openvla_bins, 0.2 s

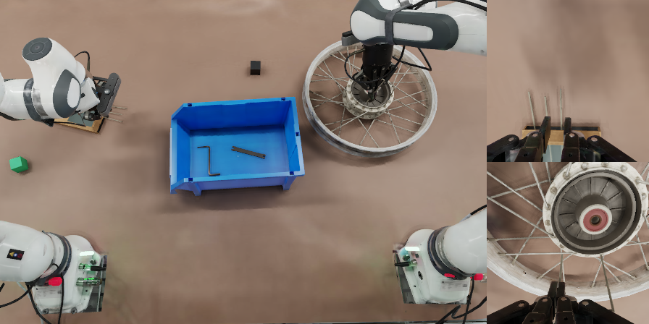R 379 -198 1016, 16 70 70, 94 -33 10, 2. L -443 -162 1119, 3 28 96, -25 93 -26, 17. Camera 1065, -1 -33 -94

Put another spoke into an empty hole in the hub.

128 128 128 128 128 128 0 128 128 128 128 128 128 48
